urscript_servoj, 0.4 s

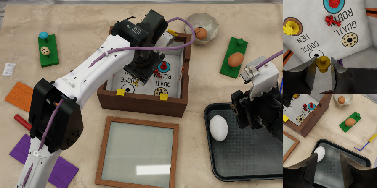R joints 13 46 52 -41 -5 -16, 250 -245 231, 78 26 -58, 43 -89 18, 51. L joints -38 137 127 -64 0 -1, 394 2 79, 22 -16 -96, -60 -80 0, 30. Camera 0 2 855, 40 0 -92, -1 -100 0
servoj([0.2248, 0.8008, 0.9049, -0.7077, -0.0859, -0.2850]) # right
rq_move(111) # right
servoj([-0.6630, 2.3837, 2.2144, -1.1230, -0.0065, -0.0090]) # left
rq_move(171) # left

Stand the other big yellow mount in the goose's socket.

servoj([0.4725, 0.6444, 0.8584, -0.8619, 0.0940, -0.3878]) # right
rq_move(104) # right
servoj([-0.6843, 2.3400, 2.3294, -1.1829, 0.1153, -0.1148]) # left
rq_move(202) # left
